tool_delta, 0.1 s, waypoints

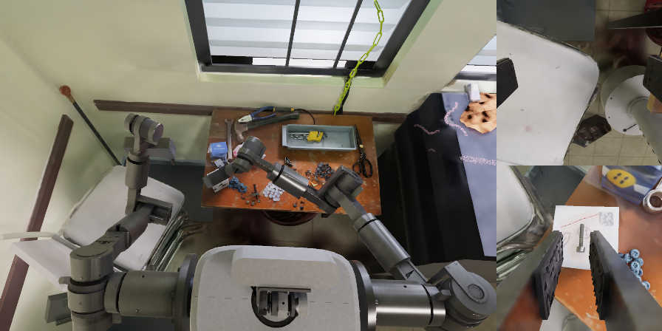R -120 1131 430, -33 91 24, 82 15 55, 18. L -353 1103 481, 0 100 2, 100 0 -3, 94. Camera 1251, 0 92 39, 100 0 0

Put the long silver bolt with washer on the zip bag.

R505501479500499500499 L503499498500500500500
